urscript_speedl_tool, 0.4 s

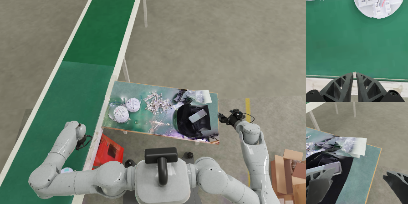R 443 1080 517, -19 58 80, 98 3 21, 79. L -491 1236 375, -16 99 1, 10 0 99, 4. Camera 1299, -1 87 49, 100 2 0

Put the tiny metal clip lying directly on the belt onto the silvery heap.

speedl(in_tool([0.000, 0.000, 0.000, 0.00, 0.00, 0.00]), a=5) # right
rq_move(0) # right
speedl(in_tool([-0.061, 0.098, -0.048, -0.06, 0.06, 0.24]), a=5) # left
rq_move(255) # left
